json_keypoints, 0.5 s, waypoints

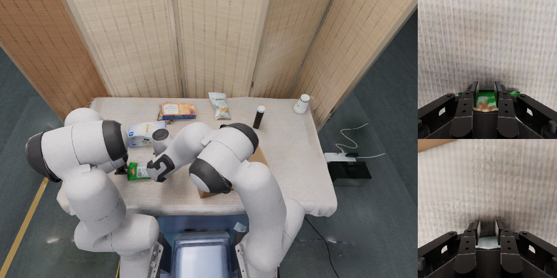R 379 170 23, 0 3 -100, -100 -1 0, 24. L 372 393 38, -1 -3 -100, 100 1 -1, 24. Camera -157 -24 1125, 55 -2 -83, 0 -100 2
{"right": {"points": [378.5, 166.2, 142.6, 400.6, 170.3, 22.8, 356.8, 169.8, 22.7]}, "left": {"points": [373.4, 396.4, 157.9, 394.4, 392.9, 37.8, 350.5, 392.3, 38.2]}}

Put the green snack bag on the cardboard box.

{"right": {"points": [377.4, 165.5, 144.4, 399.5, 169.7, 24.5, 355.8, 168.8, 24.4]}, "left": {"points": [375.0, 398.8, 145.9, 396.4, 394.8, 25.9, 352.5, 394.4, 26.1]}}
